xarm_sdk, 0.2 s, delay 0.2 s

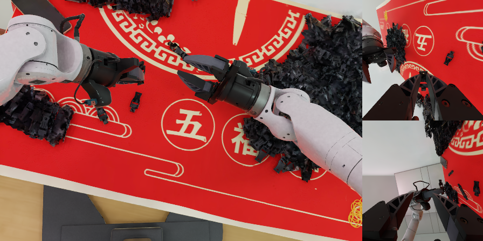R 441 -106 195, 39 92 7, -21 16 -97, 48. L 445 -3 135, 13 -68 -72, 1 73 -68, 19. Camera 148 -4 846, 27 -13 -96, -2 -99 13
right.set_servo_cartesian([441.3, -106.4, 195.3, -85.8, 14.6, -21.8])
right.set_gripper_position(505)
left.set_servo_cartesian([445.3, -2.9, 135.2, -136.8, 6.1, -175.2])
left.set_gripper_position(206)

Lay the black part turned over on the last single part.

right.set_servo_cartesian([425.1, -142.0, 191.1, -86.1, 14.8, -21.7])
right.set_gripper_position(510)
left.set_servo_cartesian([466.9, -5.3, 68.9, -171.9, 9.1, -193.1])
left.set_gripper_position(80)
